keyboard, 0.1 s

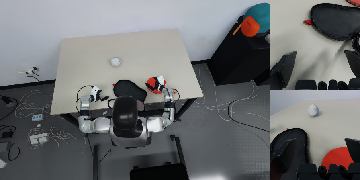R 113 937 569, -69 23 68, 72 19 67, 86. L -242 1008 490, 64 54 55, 73 -18 -66, 86. Camera 1052, 0 89 46, 100 0 0

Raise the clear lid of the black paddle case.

R> d10 s2 k1 l2 L> a5 r5 s3 i2 e2 j2 x40
